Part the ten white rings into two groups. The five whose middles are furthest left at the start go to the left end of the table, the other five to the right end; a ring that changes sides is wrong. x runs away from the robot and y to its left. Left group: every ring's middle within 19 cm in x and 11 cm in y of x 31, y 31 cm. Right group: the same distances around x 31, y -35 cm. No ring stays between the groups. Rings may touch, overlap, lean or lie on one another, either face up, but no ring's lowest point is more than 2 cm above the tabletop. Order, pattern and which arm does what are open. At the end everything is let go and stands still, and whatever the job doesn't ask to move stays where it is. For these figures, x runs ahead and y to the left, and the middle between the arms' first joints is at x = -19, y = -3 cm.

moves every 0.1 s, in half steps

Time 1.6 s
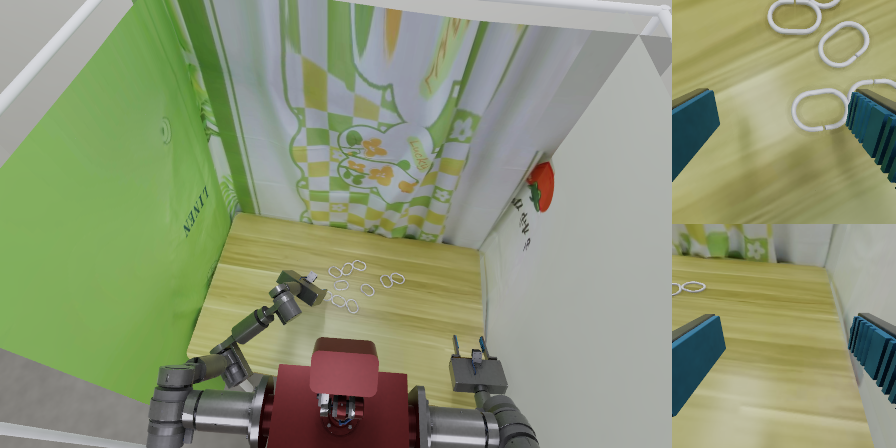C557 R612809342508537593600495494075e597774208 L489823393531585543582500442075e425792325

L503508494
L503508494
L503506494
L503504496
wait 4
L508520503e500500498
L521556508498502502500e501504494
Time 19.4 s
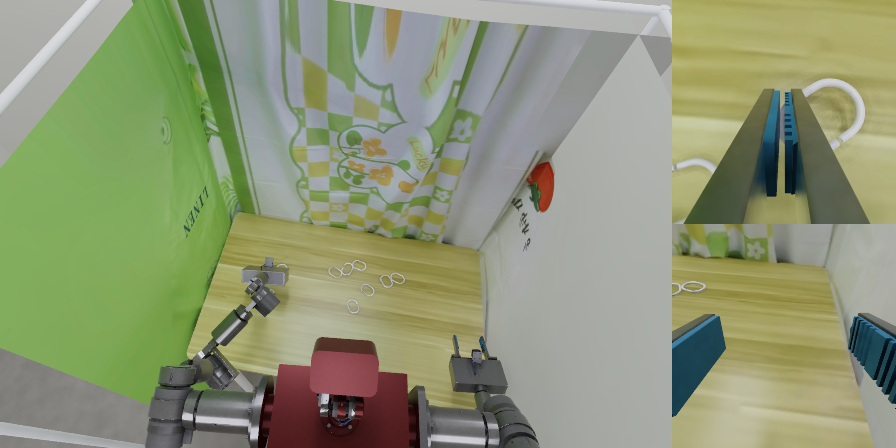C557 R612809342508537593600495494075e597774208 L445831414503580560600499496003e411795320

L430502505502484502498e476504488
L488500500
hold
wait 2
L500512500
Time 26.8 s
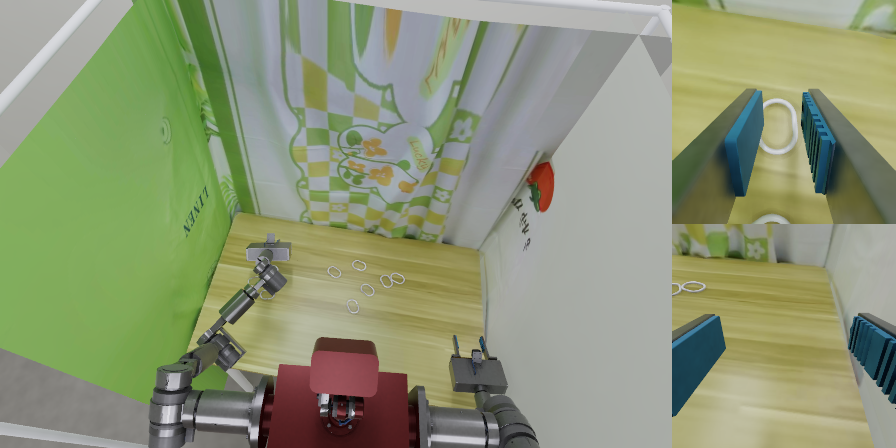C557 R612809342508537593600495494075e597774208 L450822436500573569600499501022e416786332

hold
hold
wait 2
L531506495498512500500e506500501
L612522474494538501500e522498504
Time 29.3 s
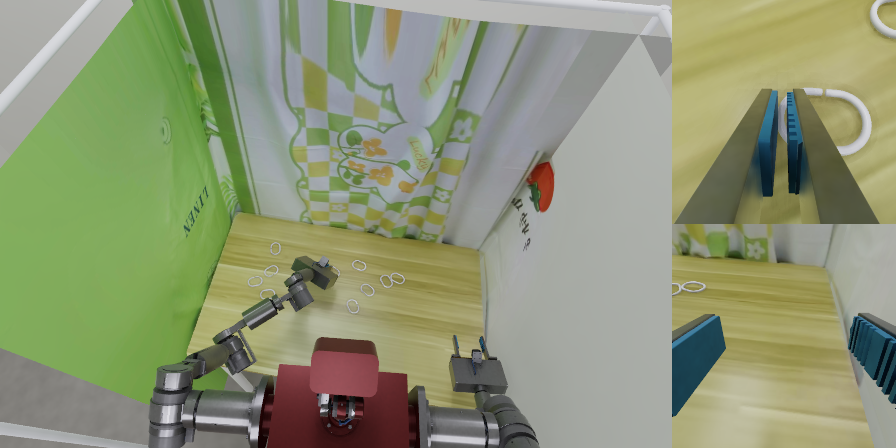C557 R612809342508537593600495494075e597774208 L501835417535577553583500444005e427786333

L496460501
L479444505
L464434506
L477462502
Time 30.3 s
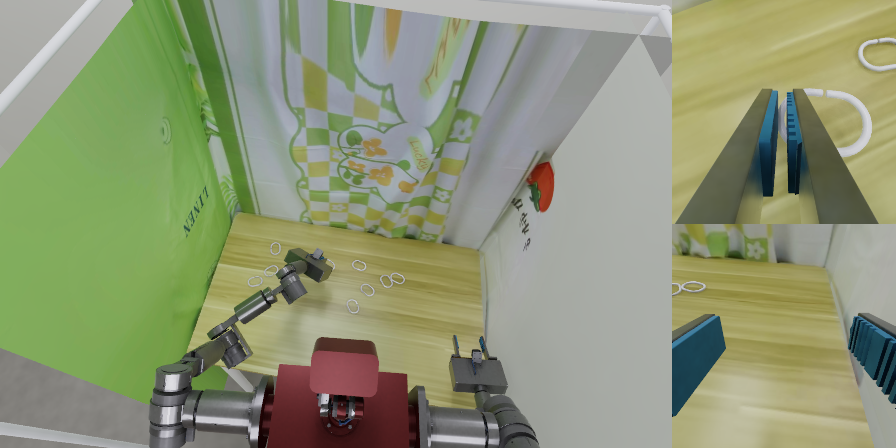C557 R612809342508537593600495494075e597774208 L496822418535577553583500445005e423783336

L372524539496460497496e464524476
L268538556496430499496e438536457
L204538546500416502496e428538445
L215528519501422504496e432532446
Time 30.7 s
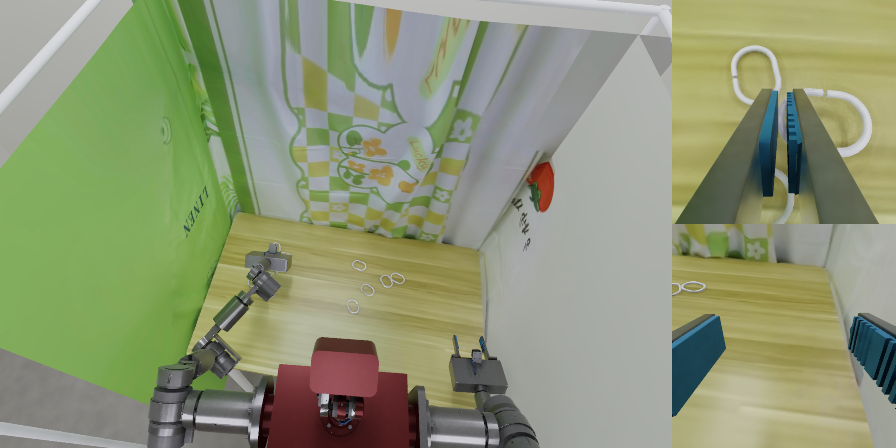C557 R612809342508537593600495494075e597774208 L444830427505578563600498494005e412790327

L301516501503448505496e454518462
L421506497502480502496e481508483
L486502498
hold
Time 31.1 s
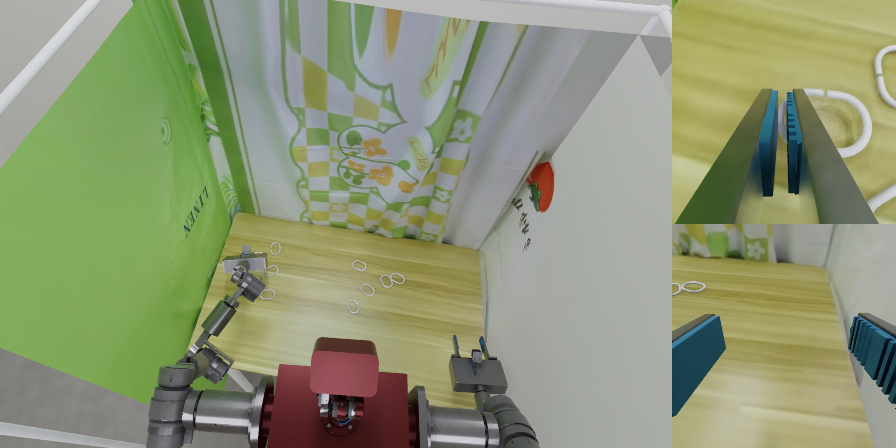C557 R612809342508537593600495494075e597774208 L426831427493577563599500510005e406792323

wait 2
L502510500
L502524500
L500524500
L498512500500500500518
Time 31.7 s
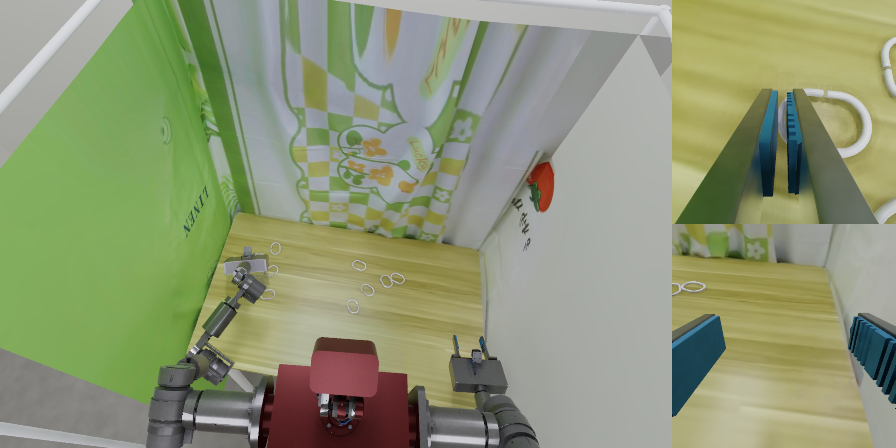C557 R612809342508537593600495494075e597774208 L427835427494577564599500510010e407793322

L500502500500500500518
L500474498500500500508
L499450496
L502426486500502500540
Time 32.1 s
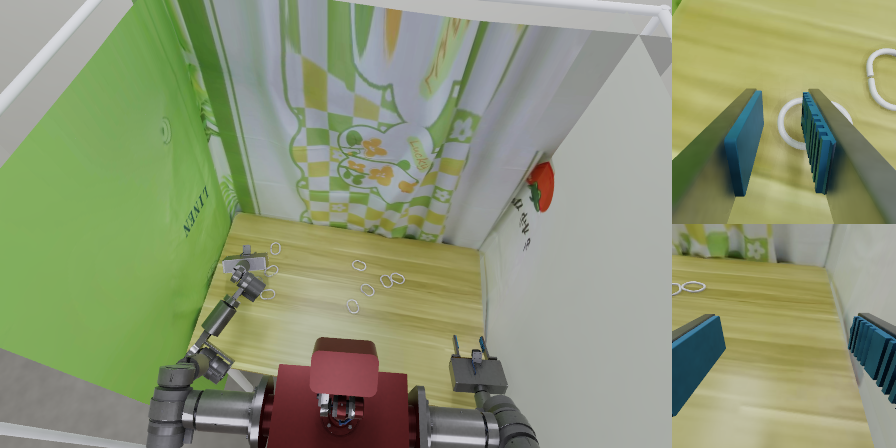C557 R612809342508537593600495494075e597774208 L427828426494577563599499510034e406792323

L503416472500500500540
L501448482500500500528
L501490496500500500512
L500502500
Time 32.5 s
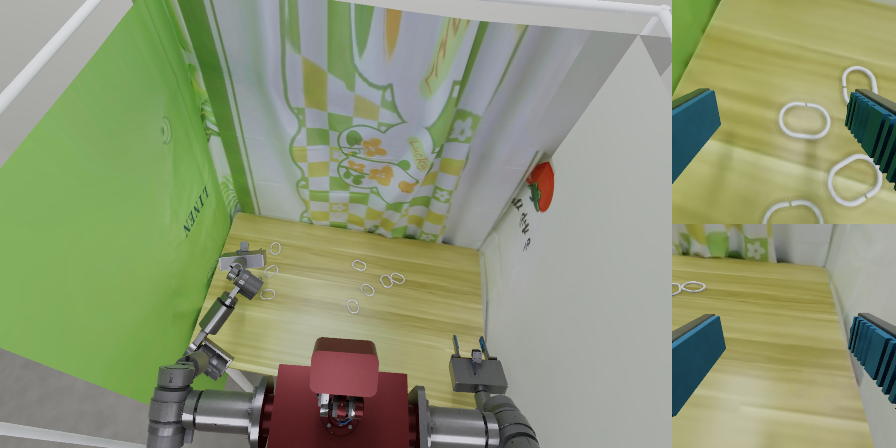C557 R612809342508537593600495494075e597774208 L428819423494577564599499510074e406791325

hold
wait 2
R497502504e499506504
R491510515499502504500e502520514
R483520532496502510500e503538531
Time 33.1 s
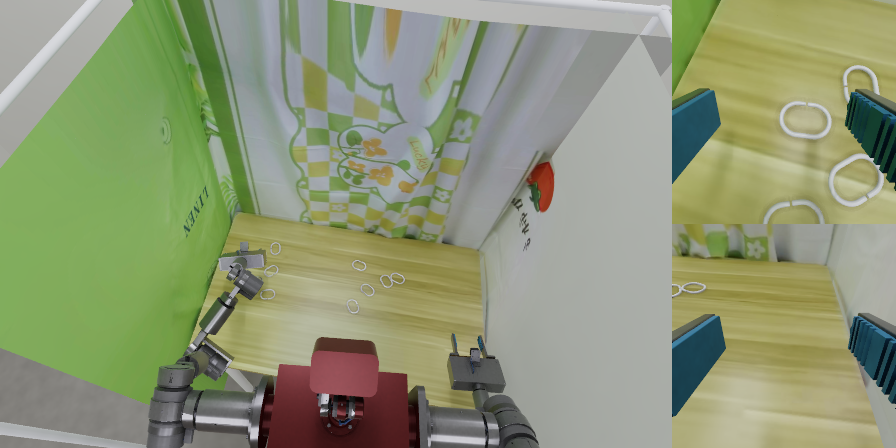C557 R611810343508537592600497493075e597775209 L427819423494577563599499510074e406791325

R474526546496502512500e504554547
R463530561496502513500e504564561
R454528571492500513500e505570580
R444524582491496515500e506572596
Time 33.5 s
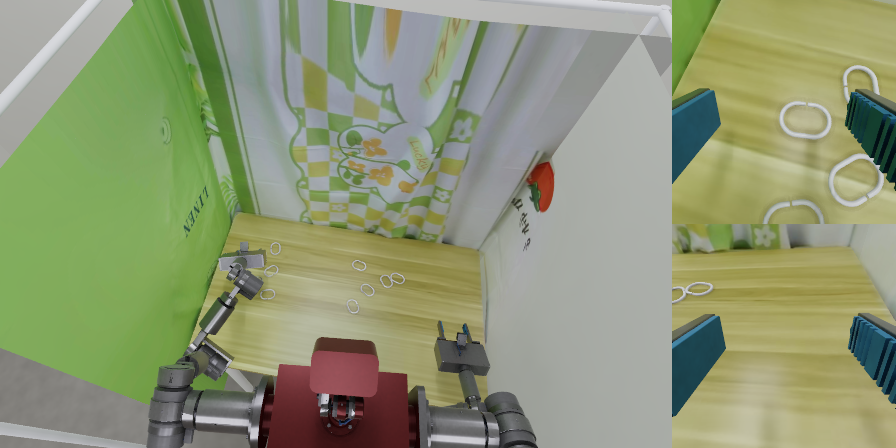C557 R604817356505543590599506492075e597789222 L427819423494577563599499510074e406791325

R437518587490494512500e508568609
R435510588488494508500e508560619
R435500586489494502500e509548625
R440494577488494498500e509534625
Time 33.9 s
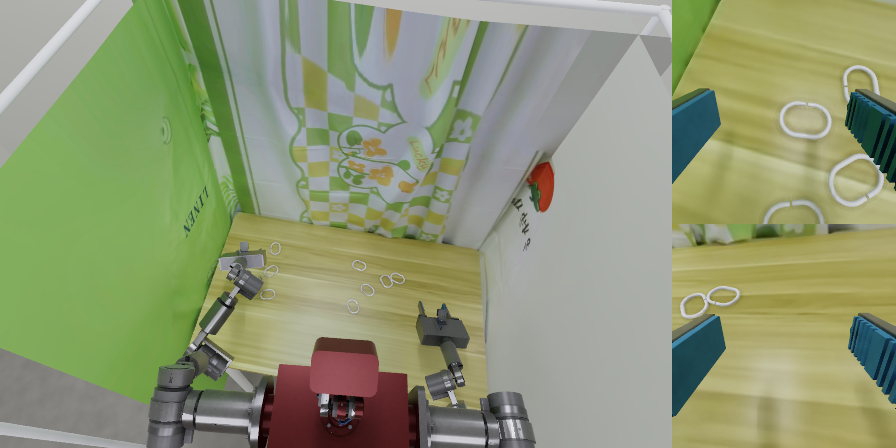C557 R590820374498551586599512495075e599801247 L427819423494577563599499510074e406791325

R449480575491494494500e507522627
R461476566491494492500e508512621
R472472556491496490500e508500611
R482472546492500488500e504494596
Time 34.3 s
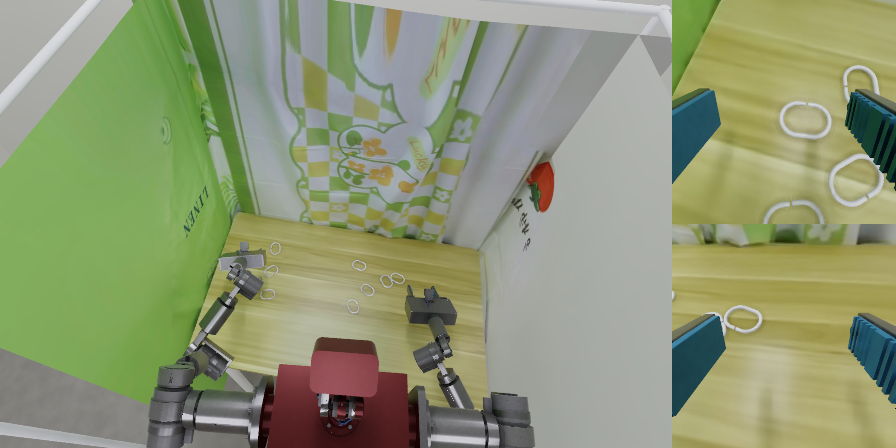C557 R581816389499558581600505498075e601804274 L427819423494577563599499510074e406791325

R490474535494500489500e503490580
R494478525495500491500e503490555
R499486516e503494533
R501494504e503498509
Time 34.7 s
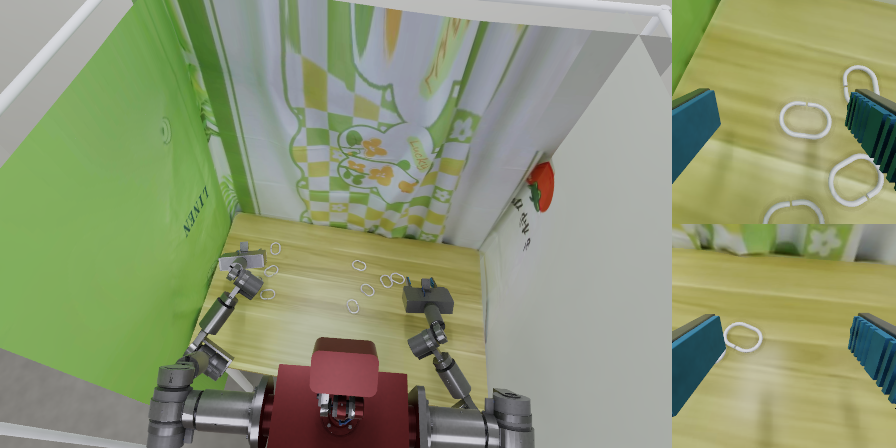C557 R580812393502560580600500497075e601802285 L427819423494577563599499510074e406791325

hold
hold
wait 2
R493506505498498500500e501498508
R481520517492494501500e503492531
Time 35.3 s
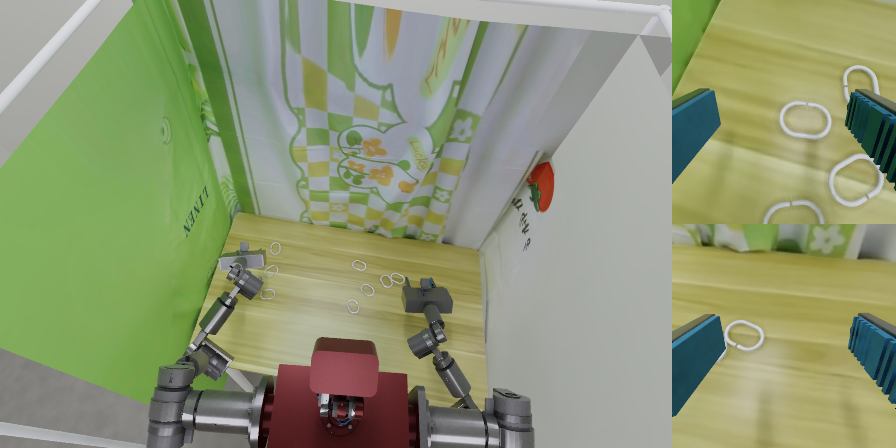C557 R578813394501562579600500499075e602802288 L427819423494577563599499510074e406791325

R471534530482492499500e505482558
R467542539476490498500e503472578
R471540542474492500500e506464584
R482532537474494500500e506458584
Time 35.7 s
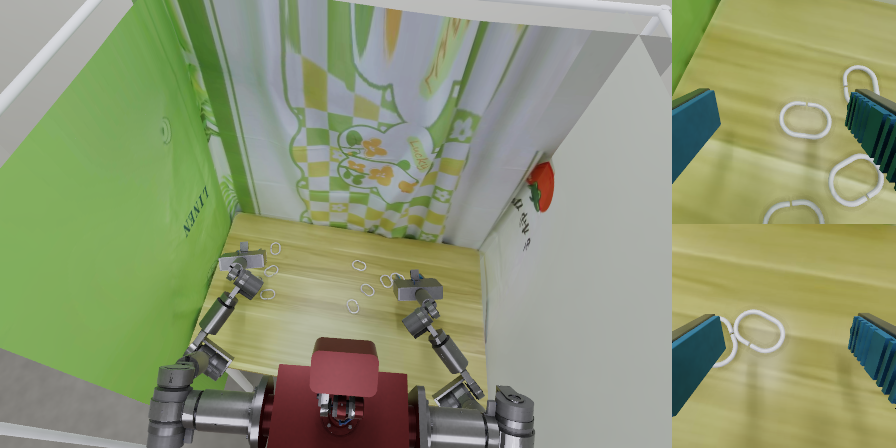C557 R573822401497574568600500504075e603797301 L427819423494577563599499510074e406791325

R491522531476496498500e506456574
R498514522480498499500e505462558
R502504512488500500500e502476535
R499500504e502490512
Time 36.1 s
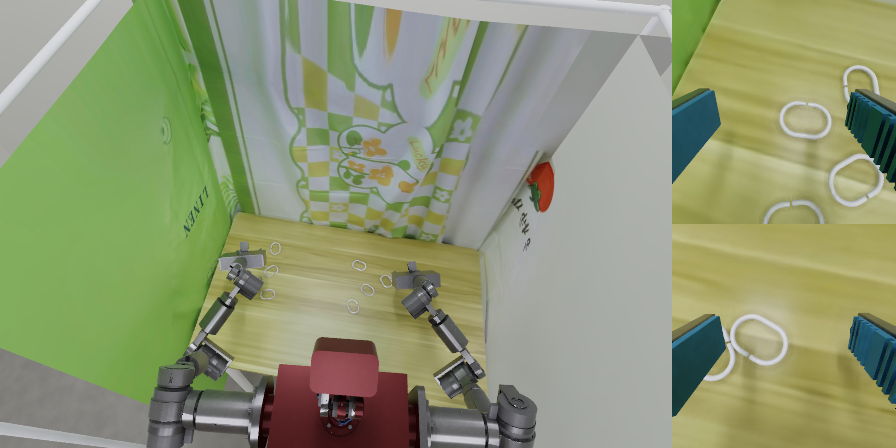C557 R572825406497583556600500506075e604789313 L427819423494577563599499510074e406791325

hold
hold
hold
hold
R500512502500500500460
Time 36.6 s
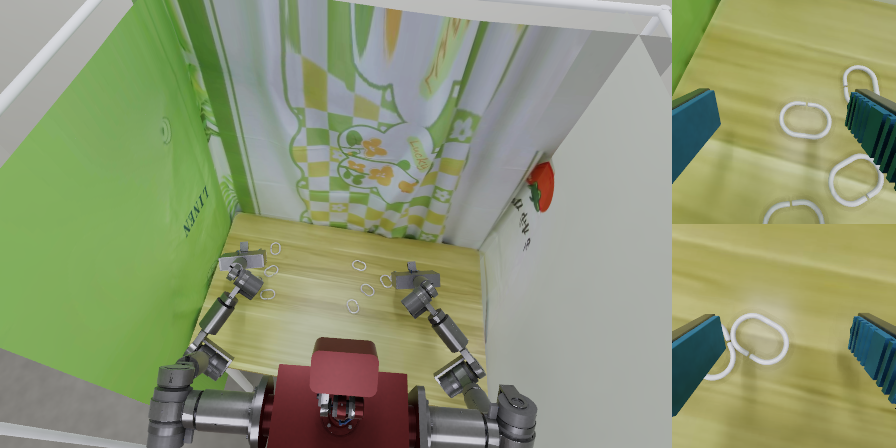C557 R572825406497583556600500506063e604789313 L427819423494577563599499510074e406791325

R500524502500500500460
R500528502500500500470
R500528502500500500483
R500528502500500500493
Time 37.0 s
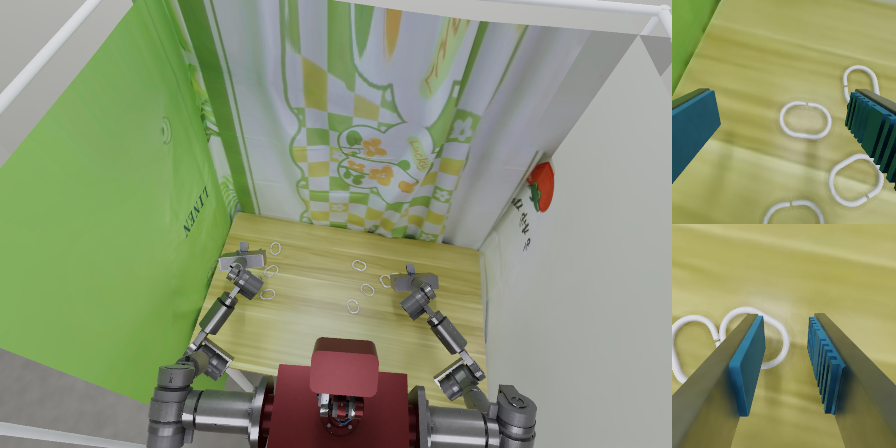C557 R572831406497583556600500506025e604790312 L427819423494577563599499510074e406791325

R500526502
R500526500
R500520500
R500508500500500500476
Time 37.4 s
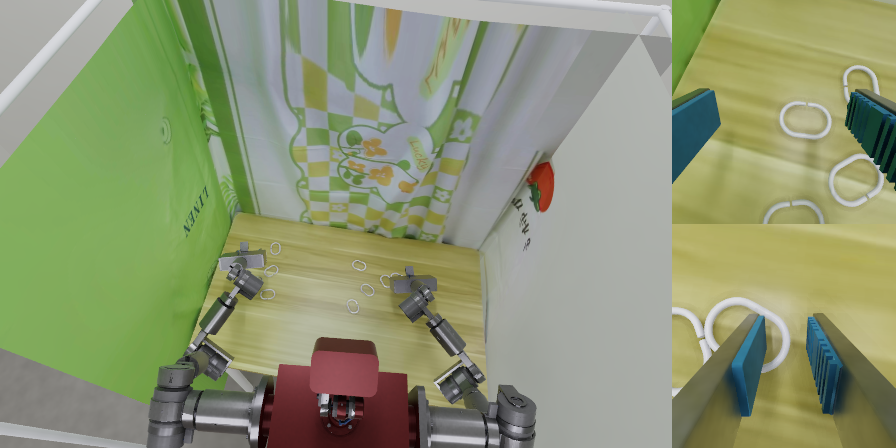C557 R572835407497583556600500506014e604791310 L427819423494577563599499510074e406791325

R498502500500500500476
hold
hold
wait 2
R502486500
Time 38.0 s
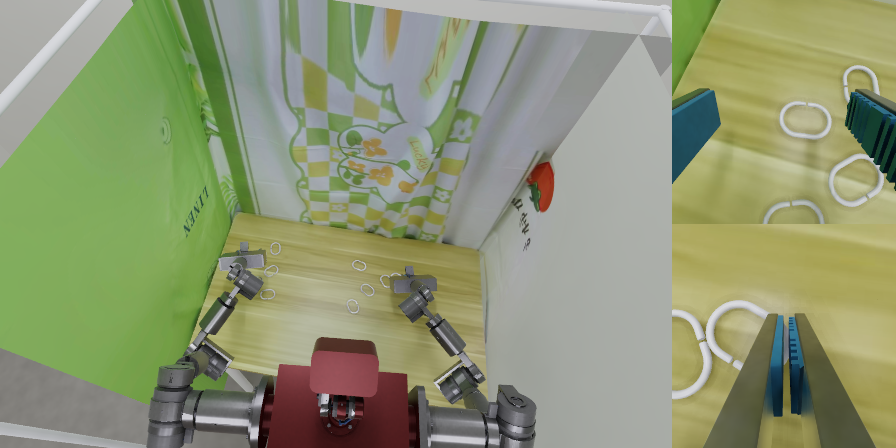C557 R572835407497583556600500506003e604791310 L427819423494577563599499510074e406791325

R504470501
R515456505
R527448507
R518470503
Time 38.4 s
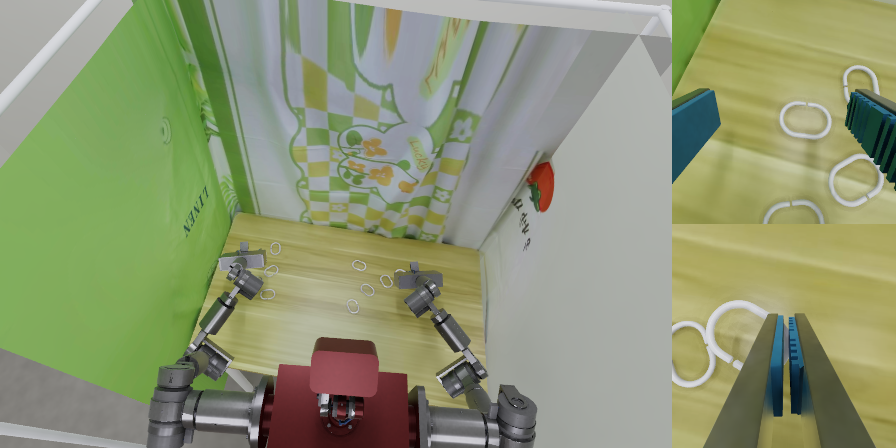C557 R575827407497583556600500506003e605789313 L427819423494577563599499510074e406791325

R504492501
hold
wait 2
R540504515502518500498e498500502
R628514538502554500498e491500503
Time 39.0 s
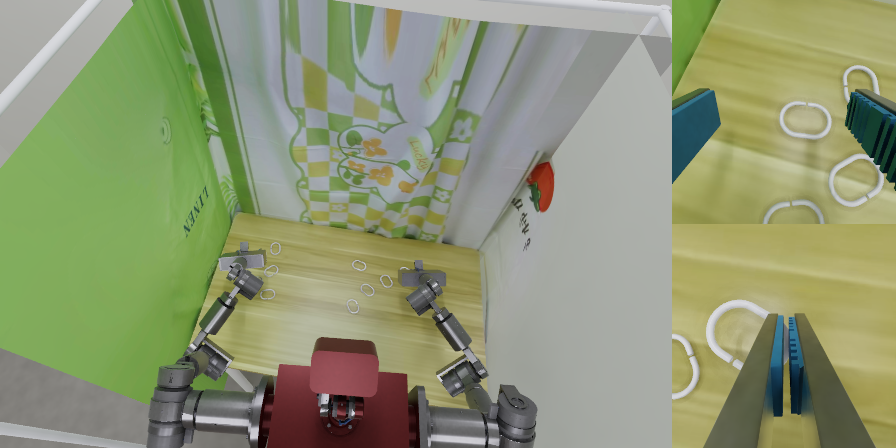C557 R579827408500583556600500501003e606789313 L427819423494577563599499510074e406791325

R683528533500574500498e487498506
R644530512498560500498e489500504
R559514502498524500498e495500503
R508500501
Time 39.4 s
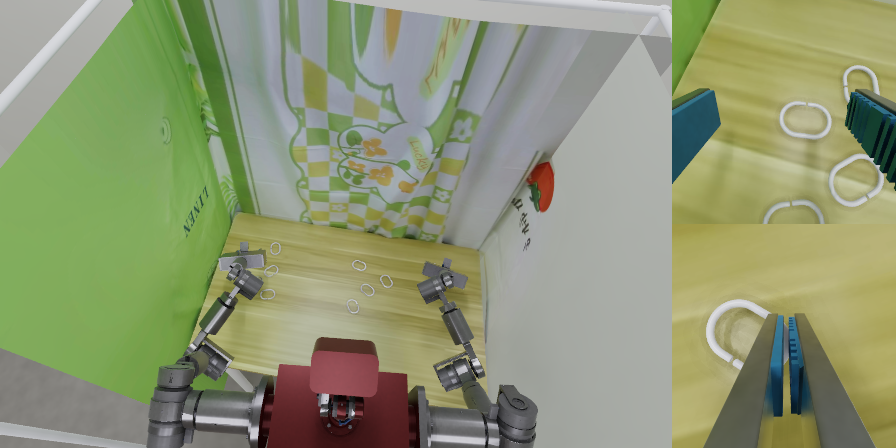C557 R607832412522583551592499461003e604789314 L427819423494577563599499510074e406791325

hold
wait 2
R500512500
R500524500
R500526500
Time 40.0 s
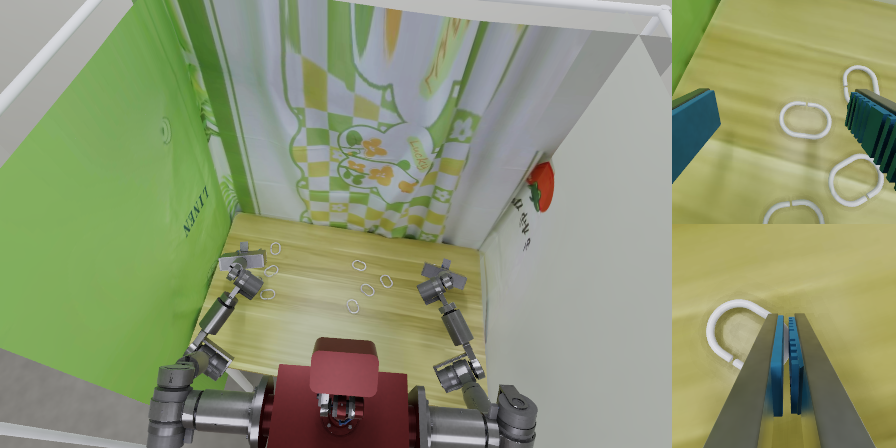C557 R607835413521583551592500462003e604789314 L427819423494577563599499510074e406791325

R500512500500500500520
R500500500500500500520
R498482500500500500509
R496466499
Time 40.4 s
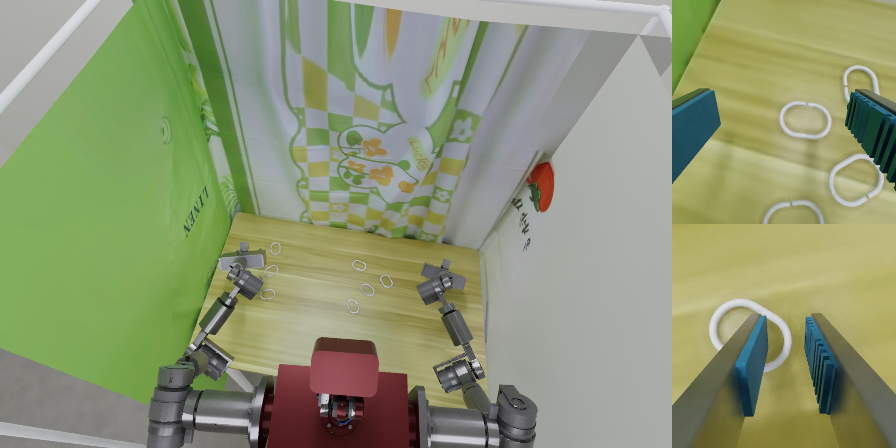C557 R607833412522583551592499462022e603789314 L427819423494577563599499510074e406791325

R480450497
R468440495
R480466499
R496492501
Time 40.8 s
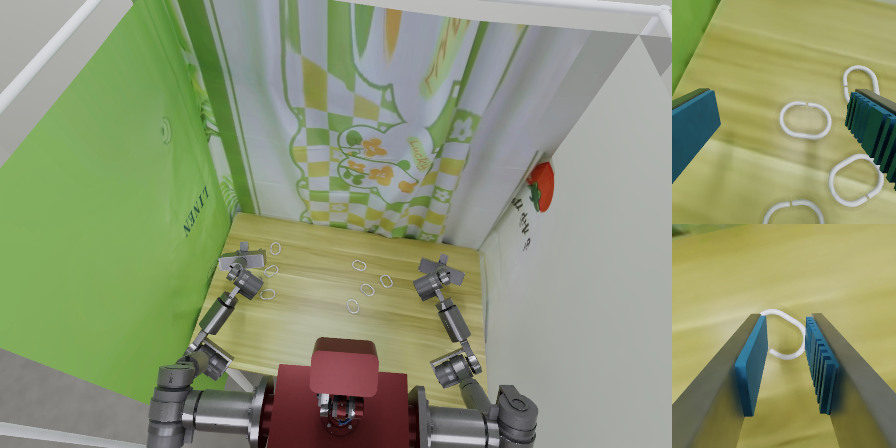C557 R602824412521583552593500462022e601787316 L427819423494577563599499510074e406791325

hold
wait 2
R478504500502492500500e499504496
R419510497502470498500e498508489
R356520486500446498500e497512483
